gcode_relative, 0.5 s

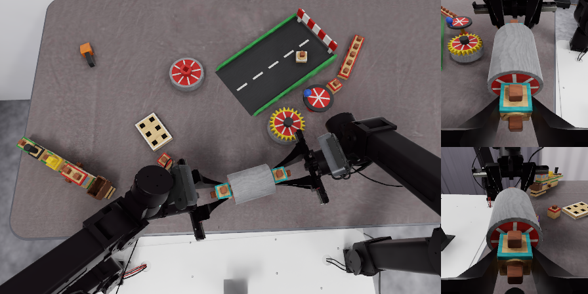R 196 -105 133, -21 94 -27, 98 20 -7, 31. L 165 26 135, 18 -85 -49, -97 -22 3, 31. Camera 76 32 765, 30 -1 -95, -5 -100 0

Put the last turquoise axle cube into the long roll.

T1 G91 G1 X1.8 Y-5.9 Z-54.7 A1.1 B-1.4 C0.4 S0.0
T2 G91 G1 X0.1 Y-6.0 Z-53.6 A0.8 B-1.3 C0.4 S0.0
